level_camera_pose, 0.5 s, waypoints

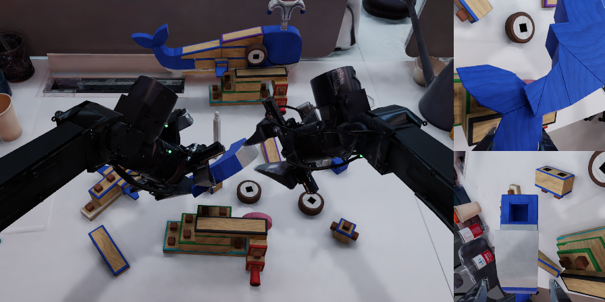R 53 511 419, -68 66 33, 47 73 -49, 44. L -32 537 377, 52 82 24, 84 -55 4, 31. Camera 707, 1 77 64, 100 -1 0
R513628355432566533547573451044 L492634344552582524584445504031

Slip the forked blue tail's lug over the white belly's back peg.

R508632357433567531548572450045 L492634344552582524584445504016
